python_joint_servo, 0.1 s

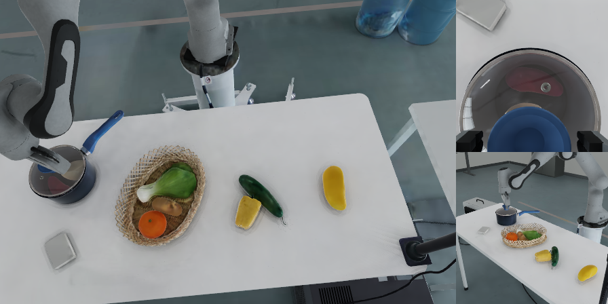R joints -24 38 2 -92 -1 131 31, 638 -270 139, 0 0 -100, -14 -99 0, 77. Camera 836 356 895, -42 -16 -89, -26 96 -5
arm.servo_j([-0.424, 0.667, 0.029, -1.614, -0.026, 2.282, 0.546])
arm.gripper.move(0.077)

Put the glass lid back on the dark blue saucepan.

arm.servo_j([-0.426, 0.589, 0.032, -1.599, -0.023, 2.185, 0.544])
arm.gripper.move(0.078)
